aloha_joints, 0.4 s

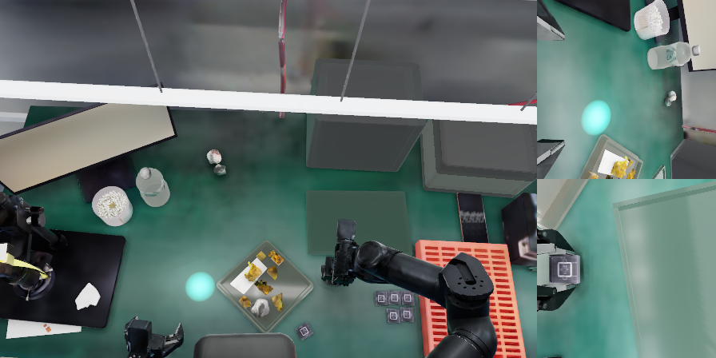R joints -69 -49 109 -89 -142 26 -50, 376 -240 25, 0 0 -100, -17 -98 0, 35. L joints 57 12 4 -142 8 31 -3, 249 234 103, 79 -12 -61, -15 -99 0, 107. Camera 64 -28 1383, 42 -2 -91, 0 -100 2
[1.001, 0.201, 0.072, -2.480, 0.135, 0.543, -0.048, 1.00, -1.198, -0.860, 1.899, -1.560, -2.486, 0.445, -0.874, 0.33]

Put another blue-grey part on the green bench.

[1.001, 0.201, 0.072, -2.480, 0.135, 0.543, -0.048, 1.00, -1.182, -0.841, 1.905, -1.532, -2.475, 0.443, -0.855, 0.00]
